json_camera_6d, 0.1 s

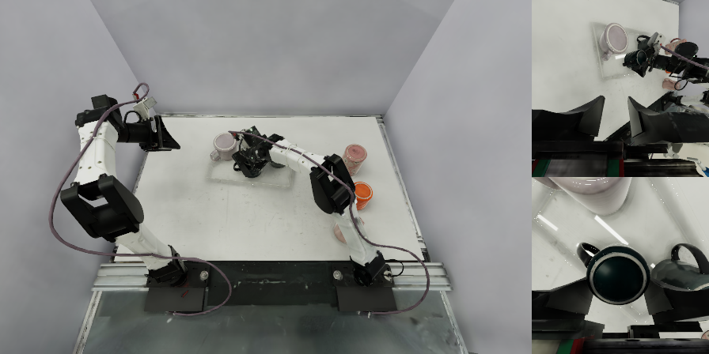R -50 -45 968, -34 8 94, 76 -56 33, 84. L -319 -107 782, 58 -10 81, 81 -7 -59, 46. Camera 858, 0 -51 -86
{"right": {"position": [-0.050, -0.045, 0.968], "rotation": [-0.553, -0.824, -0.125, 0.762, -0.561, 0.325], "gripper": 0.084}, "left": {"position": [-0.319, -0.107, 0.782], "rotation": [-0.111, -0.993, -0.041, 0.808, -0.066, -0.586], "gripper": 0.046}}

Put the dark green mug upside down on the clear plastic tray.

{"right": {"position": [-0.053, -0.048, 0.964], "rotation": [-0.554, -0.822, -0.134, 0.757, -0.564, 0.328], "gripper": 0.064}, "left": {"position": [-0.319, -0.107, 0.782], "rotation": [-0.110, -0.993, -0.041, 0.807, -0.066, -0.586], "gripper": 0.047}}
